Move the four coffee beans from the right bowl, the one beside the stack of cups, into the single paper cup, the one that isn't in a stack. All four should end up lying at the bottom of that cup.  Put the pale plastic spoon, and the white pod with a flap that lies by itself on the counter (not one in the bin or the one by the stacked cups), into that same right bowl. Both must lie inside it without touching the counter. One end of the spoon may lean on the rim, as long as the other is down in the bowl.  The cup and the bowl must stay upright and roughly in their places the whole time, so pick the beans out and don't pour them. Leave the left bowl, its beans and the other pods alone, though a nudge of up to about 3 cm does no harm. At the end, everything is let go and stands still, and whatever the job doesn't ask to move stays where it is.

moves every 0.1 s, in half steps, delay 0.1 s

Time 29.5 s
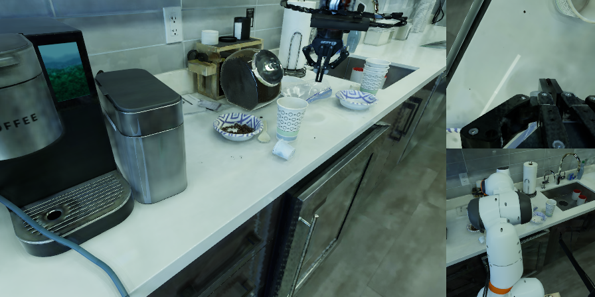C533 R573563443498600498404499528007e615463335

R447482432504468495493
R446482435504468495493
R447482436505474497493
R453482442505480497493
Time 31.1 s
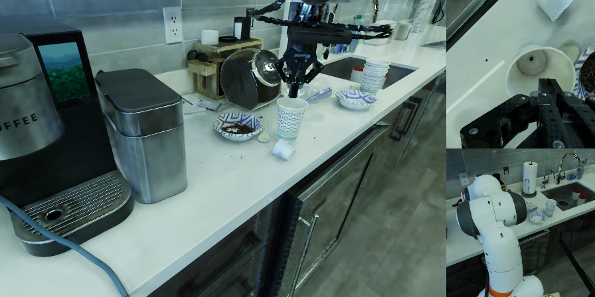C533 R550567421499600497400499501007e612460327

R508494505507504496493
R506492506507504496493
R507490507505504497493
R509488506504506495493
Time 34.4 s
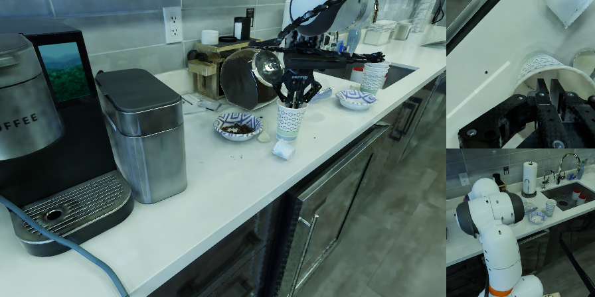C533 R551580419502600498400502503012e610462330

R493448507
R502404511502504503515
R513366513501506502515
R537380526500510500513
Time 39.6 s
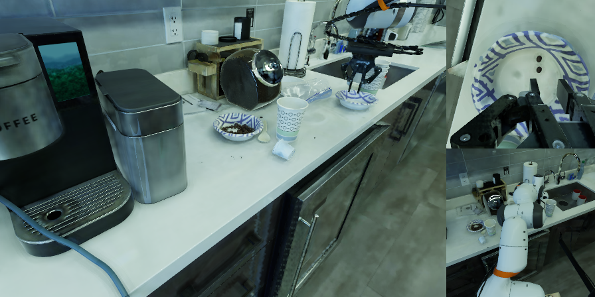C533 R625586483500600499412501548028e625492366

hold
R501498497
R502498496
R502498496
R502498496
R502498496
R502498496
R503518498
R504538500
R504558500
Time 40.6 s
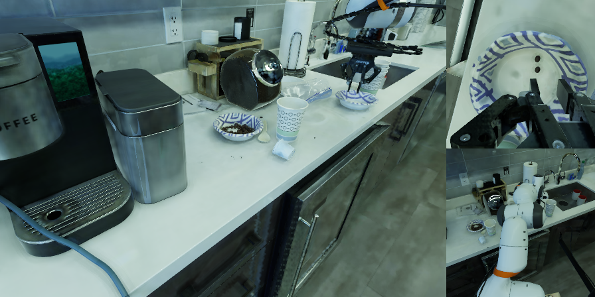C533 R625586483500600499412500548028e625493366

R503572501
R501568502
R498558501
R498544501
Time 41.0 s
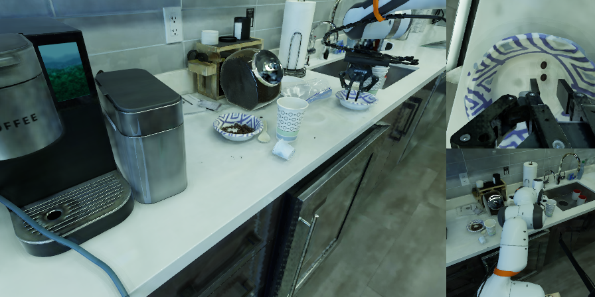C533 R626595483501600498412502548028e625496367

R497532502
R497524502
R497520502
R498516501
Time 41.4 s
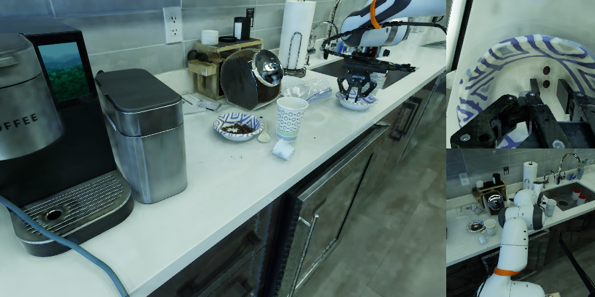C533 R626599483501600498412502548028e625498368

R498514501
R498514501
R498514501
R498514501
R500514500
R500514500503500501472
R500514500501500502472
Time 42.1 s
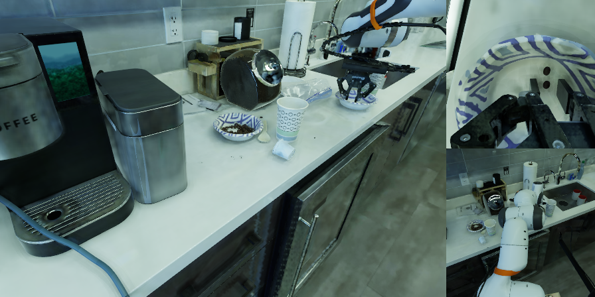C533 R626600483501600499413501548028e625498368

R501512497500500500475
R502512492497500499485
R502510492497500499493
R502508492497500499493
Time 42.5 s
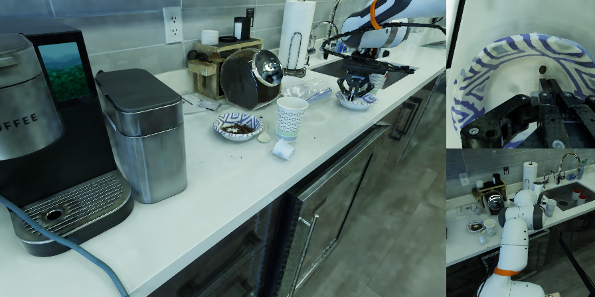C533 R626600484500600501413500548007e625498368

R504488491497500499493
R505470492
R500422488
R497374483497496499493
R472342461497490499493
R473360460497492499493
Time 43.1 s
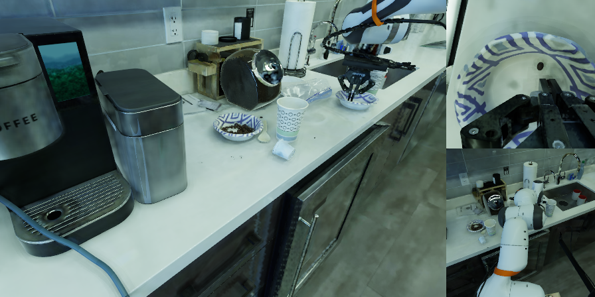C533 R625594484499600501412499548007e625495367

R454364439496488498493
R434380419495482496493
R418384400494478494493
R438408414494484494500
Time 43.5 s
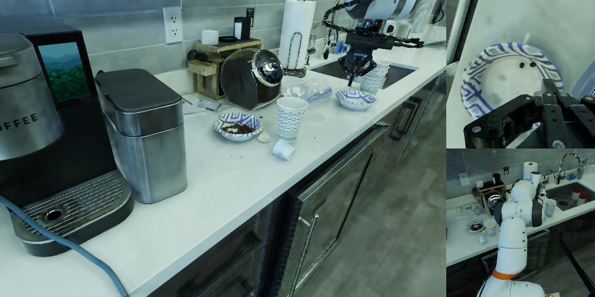C533 R619579482497600502410497543000e624487362

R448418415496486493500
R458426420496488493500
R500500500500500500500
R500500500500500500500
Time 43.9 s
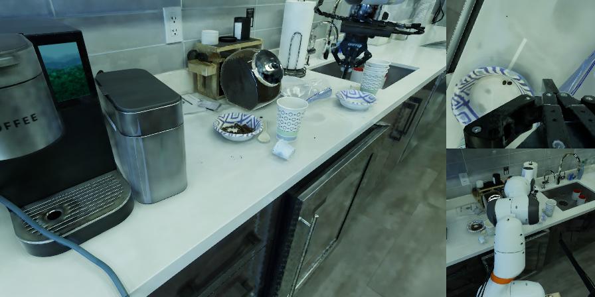C533 R606569472497600501406497535000e621478354

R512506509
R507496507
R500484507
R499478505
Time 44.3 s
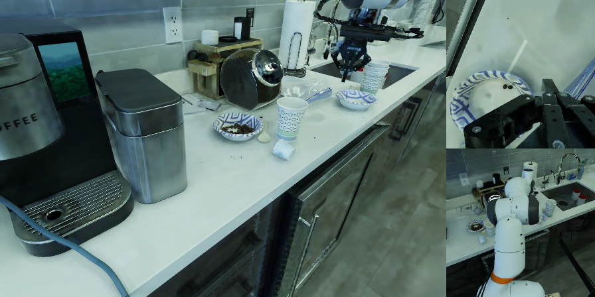C533 R607572472498600501406498535000e621478355

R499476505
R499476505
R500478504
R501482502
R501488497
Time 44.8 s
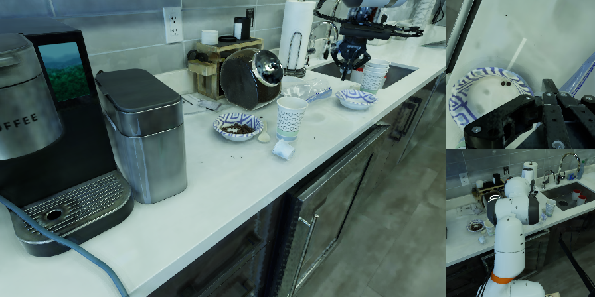C533 R607571473497600502406497535000e621478355

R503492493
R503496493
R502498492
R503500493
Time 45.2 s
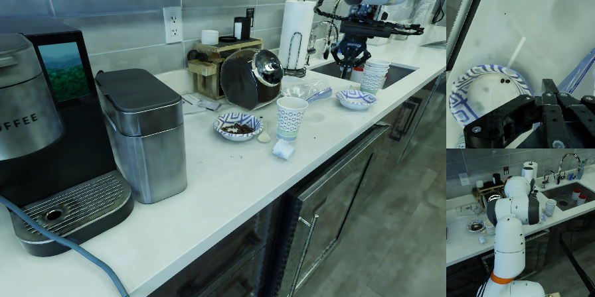C533 R607570474497600502406497535000e621478354

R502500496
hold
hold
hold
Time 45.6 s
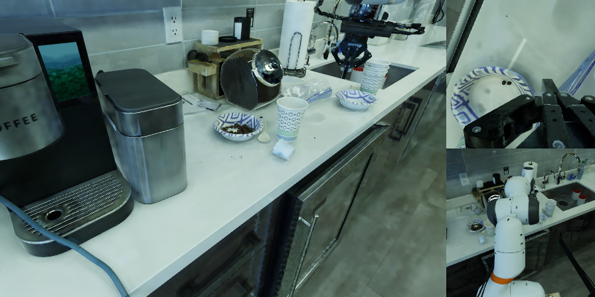C533 R607570473497600501406497535000e621477354

hold
R517500508500518500528
R535500516499534498528
R546500521499548498525
R546502526499554498515
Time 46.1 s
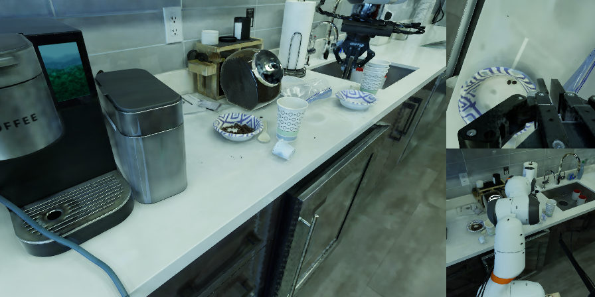C533 R610569473498600501410497544017e621478354

R544510529497556499506
R540516532497556499500
R538524535499556498500
R538528535498556497500
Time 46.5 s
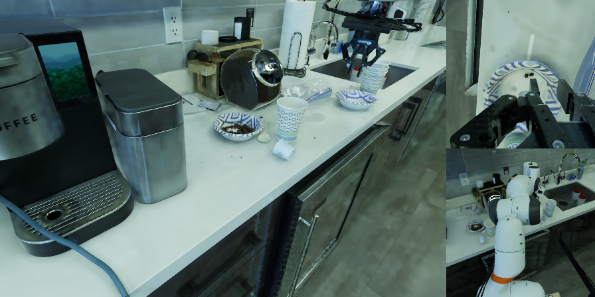C533 R617568475498600501426498567028e622479356

R533536534498558497500
R529542532498558497500
R522550529501546497500
R516554526501532497500
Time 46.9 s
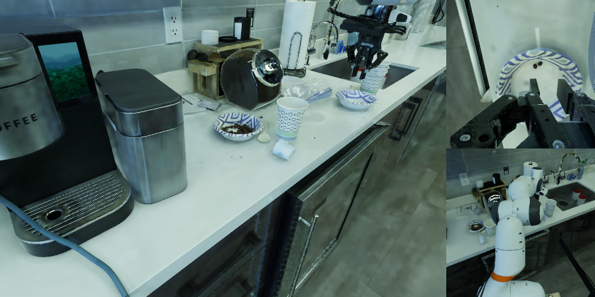C533 R623571478499600500448499586028e622482359

R509554523501522497500
R506548525503516498500
R504542526503512498500
R504536526505510497500
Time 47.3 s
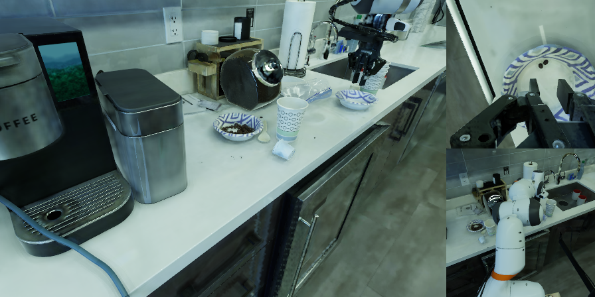C533 R625577478499600498459502591028e622485361

R504534526505506497500
R501534525506504499500
R500534523506502499500
R500532523
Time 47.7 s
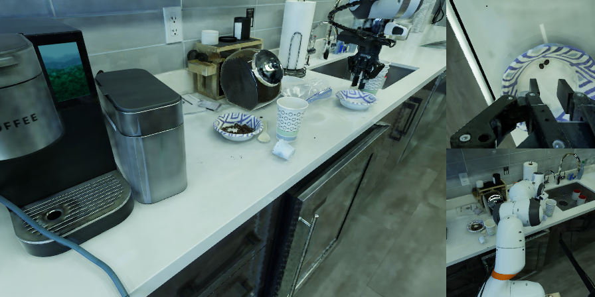C533 R625580478499600498462502592028e622486361

R501526521
R500522519
R500516519
R500516519
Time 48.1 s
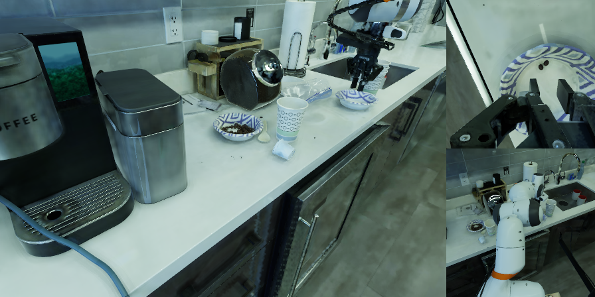C533 R625582478499600498462502593028e622487362

R500516519
R500516519
R500514516
R500510512
R500504507
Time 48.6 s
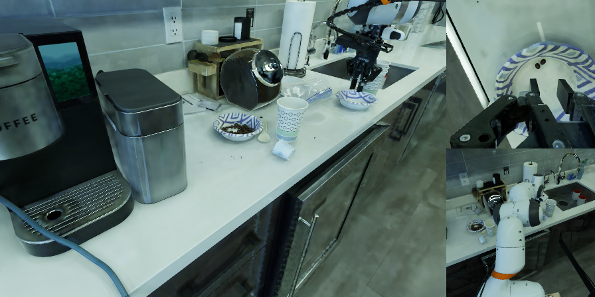C533 R625583480500600500462500593028e622488362

R498500504
hold
hold
hold
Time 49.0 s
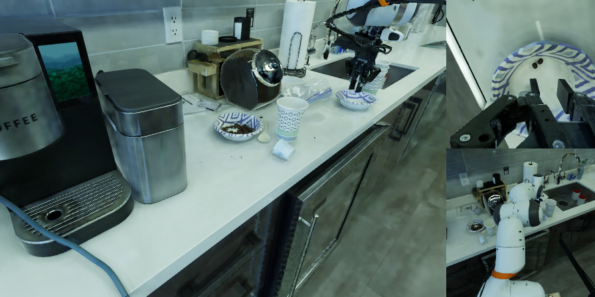C533 R625584481500600501462499593028e622489363

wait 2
R500524496497500499500
R499548491
R499570494
R500578496
R498562497
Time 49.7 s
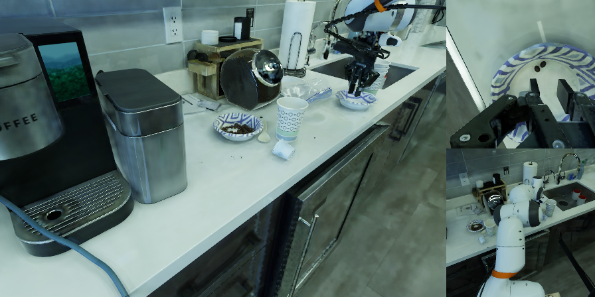C533 R625589481500600500463501593028e621491364

R495548496
R494536494
R492528495
R494526494
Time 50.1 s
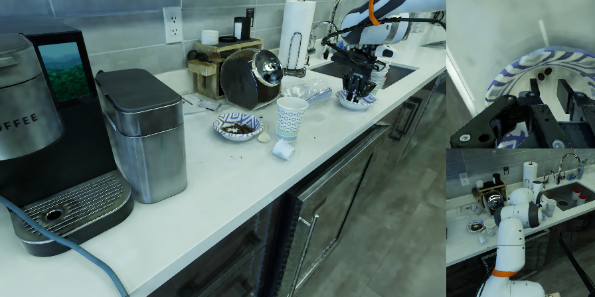C533 R626597481501600499463501593028e621495366

R494522494
R494520494
R493514493
R493514493
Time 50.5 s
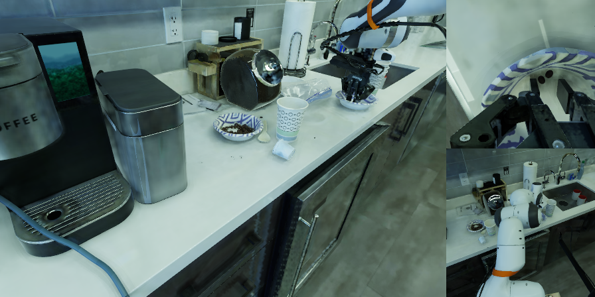C533 R626600481501600499463501593028e621496367

R493514493
R494514494
R494514494
R496514493
R496514493498498501472
R496514493498498501472
R496512493497498502475
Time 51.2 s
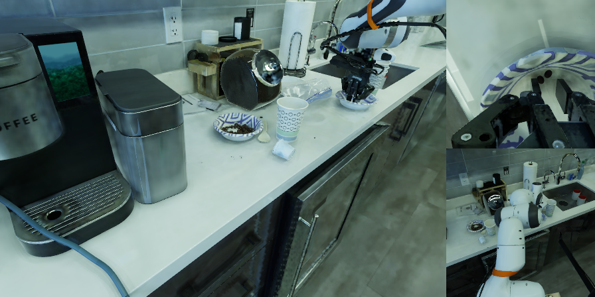C533 R626600481501600500463501593025e621496367

R498512489497498502486
R498512489497498502493
R498510489497498502493
R501500490497498502493
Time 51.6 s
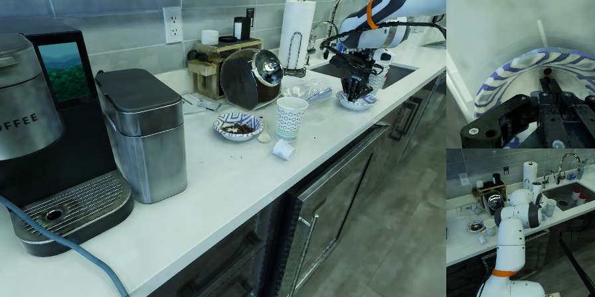C533 R625600482501600500463500593007e621496367

R502492492
R502492492
R502492492
R502492492
R502492492
R502492492
R502492492
R502492492
R502492492
R502492492
R501492495
R501492497
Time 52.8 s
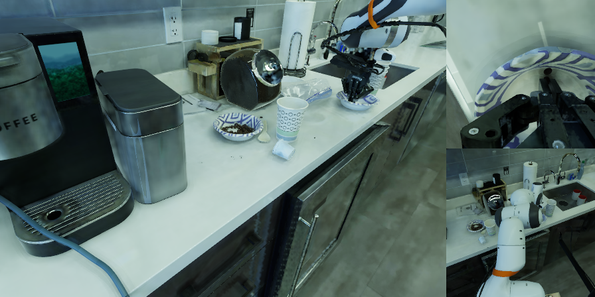C533 R626599481500600499462501593007e621495367

R500492500
R499492503
R499492503
R500492504
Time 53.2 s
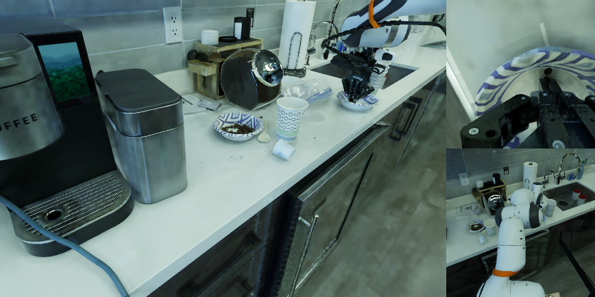C533 R626599480500600498462502593007e622495367

R500492504
R500494504
R501494502
R501498502
hold
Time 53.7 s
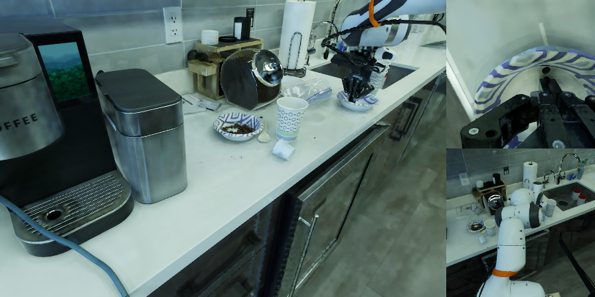C533 R625599480500600499462501593007e622495366

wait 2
R503472501
R503442501
R491398489499494498493
R479366478499488498493
R451362455499474498493
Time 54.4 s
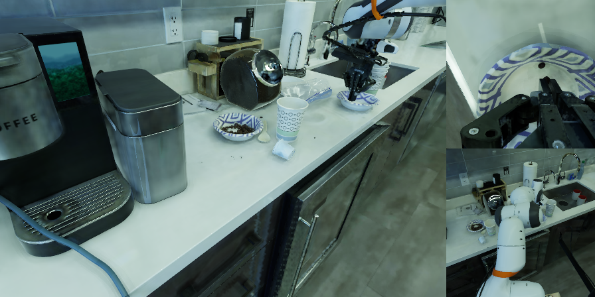C533 R625591481500600499461501592007e622492365

R425374435500460500493
R408394418500450500493
R399412404499444498493
R411434404499448498493
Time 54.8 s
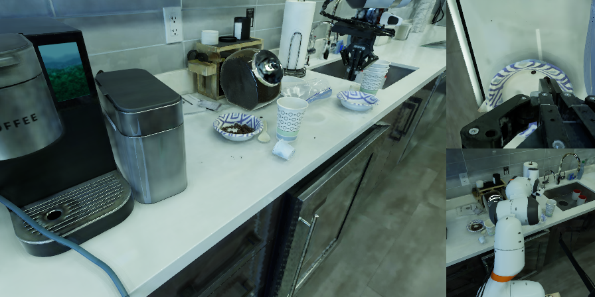C533 R614570475500600499444500583007e620481357

R422450411499454498493
R433466417499460498493
R438478421499462498493
R437490424500464500493
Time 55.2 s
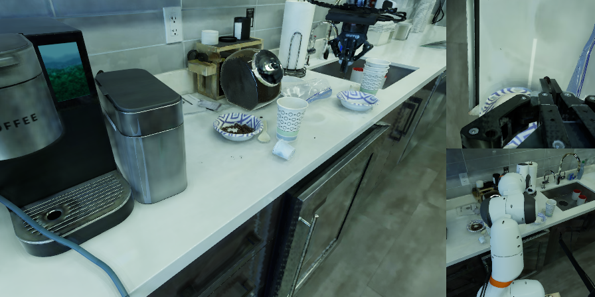C533 R602562465500600499428501569007e618472348

R434498426500464500493
R431502430503464501493
R431504432504462500493
R430506435504462500493
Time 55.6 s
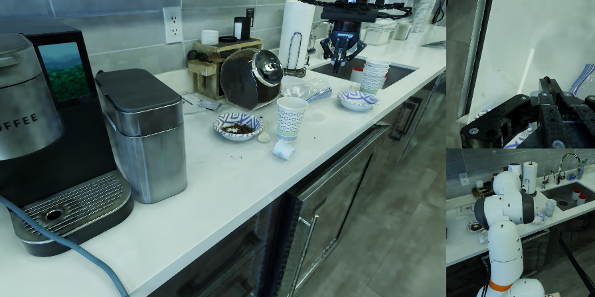C533 R590560454500600497415502553007e617467341

R431506437504464500493
R432504438505464501493
R433504440505464501493
R433504440505464501493
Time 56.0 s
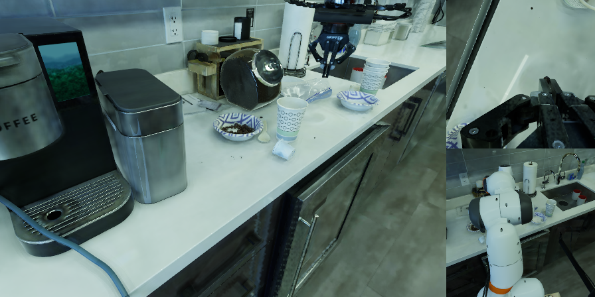C533 R578560444501600496407502536007e616463336

R431504441505464501493
R431504441505464501493
R431504444507464503493
R432504446507470503493
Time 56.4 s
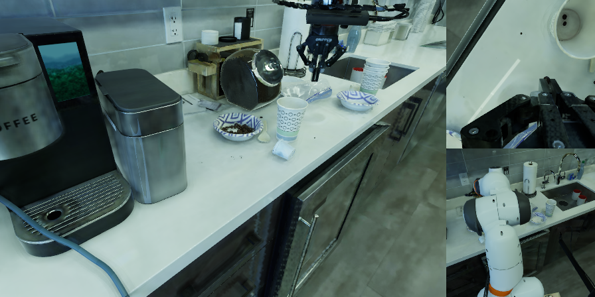C533 R566560434501600496402502518007e615461331

R438506451508476502493
R454506463507484500493
R463512471505490501493
R472516477505494501493
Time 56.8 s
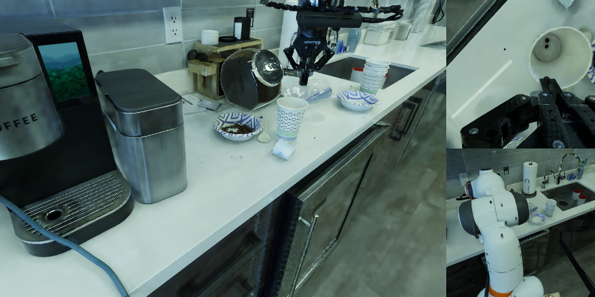C533 R556560426501600497400501505007e614460328

R476520484505498501493
R478520487505500501493
R480518491505502501493
R485514495505504501493
